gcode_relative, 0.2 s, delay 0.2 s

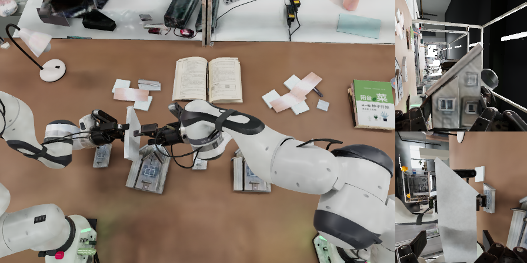R 331 233 245, -2 93 -37, 0 -37 -93, 87. L 369 269 227, 3 -94 35, -1 35 94, 72. Camera 1 4 1129, 38 2 -93, 3 -100 -1

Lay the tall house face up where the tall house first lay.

T1 G91 G1 X0.7 Y-10.6 Z4.2
T2 G91 G1 X-0.4 Y22.3 Z-9.6 A5.9 B0.3 C-0.1 S31.8
